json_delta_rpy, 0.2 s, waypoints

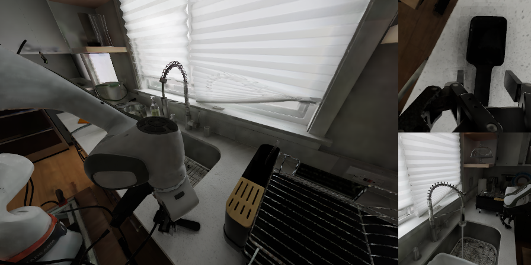R 313 -299 30, -1 1 -100, 85 52 -1, 50. Camera 209 -497 479, 64 57 -52, 66 -75 -2

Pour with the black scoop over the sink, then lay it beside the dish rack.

{"arm": {"position": {"x": 3.6, "y": -7.2, "z": -15.4}, "rotation": {"roll": -0.7, "pitch": -0.4, "yaw": -0.1}}}
